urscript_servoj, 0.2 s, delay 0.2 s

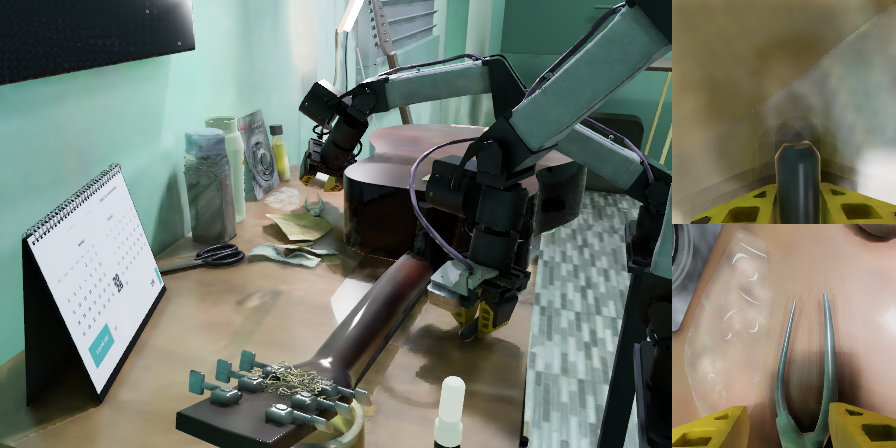R joints 7 154 142 -46 20 63, 633 -213 52, 53 -28 -80, -79 -52 -34, 37. L joints -21 91 44 -41 -9 -92, 234 166 14, 9 14 -99, 94 -33 4, 18. Camera 136 891 433, 36 -86 -36, -92 -38 1
servoj([0.1149, 2.6906, 2.4798, -0.8057, 0.3448, 1.1033]) # right
rq_move(156) # right
servoj([-0.3738, 1.5808, 0.7603, -0.7200, -0.1653, -1.6094]) # left
rq_move(207) # left

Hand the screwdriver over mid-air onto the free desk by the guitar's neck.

servoj([0.1125, 2.7193, 2.4973, -0.8376, 0.3804, 1.1000]) # right
rq_move(158) # right
servoj([-0.3732, 1.5863, 0.7549, -0.7525, -0.1720, -1.6087]) # left
rq_move(221) # left
